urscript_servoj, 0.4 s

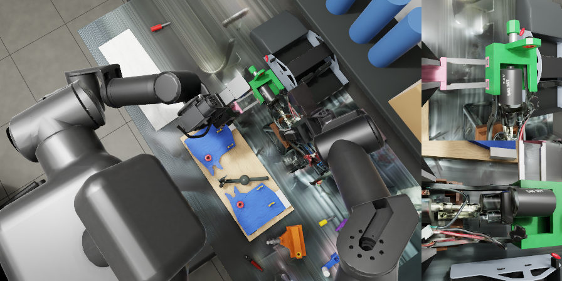R joints -103 -10 132 -78 -77 26 28, 487 15 138, 0 33 -94, 100 0 0, 76. L joints -1 33 -19 -132 98 55 84, 356 156 152, 54 0 -84, 1 -100 1, 20. Camera 157 -29 1026, 10 16 -98, 84 -55 0
servoj([-1.8049, -0.1722, 2.2959, -1.3584, -1.3402, 0.4599, 0.4969]) # right
rq_move(73) # right
servoj([-0.0221, 0.5814, -0.3266, -2.3035, 1.7104, 0.9588, 1.4657]) # left
rq_move(207) # left

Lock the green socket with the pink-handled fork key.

rq_move(171) # right
servoj([-0.1053, 0.5983, -0.3692, -2.2389, 1.7302, 0.9367, 1.4489]) # left
rq_move(255) # left
